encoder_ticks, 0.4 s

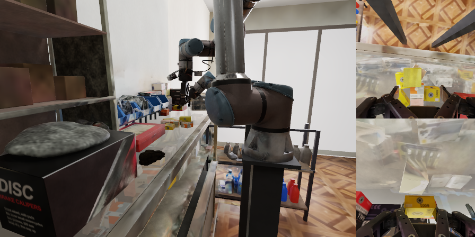R joints 49 -69 149 -206 -63 -32, 500 -408 62, 71 0 -71, 0 100 0, 55. L joints 30 -80 110 -119 -88 -66, 378 -62 136, 2 2 -100, -11 99 2, 88. Camera 105 1018 264, 27 -94 -19, -96 -27 0
2602,1260,3746,-300,1336,1688,55,2387,1141,3296,694,1043,1300,88

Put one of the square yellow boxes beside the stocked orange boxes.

2603,1269,3747,-312,1336,1689,15,2387,1187,3276,681,1020,1294,88
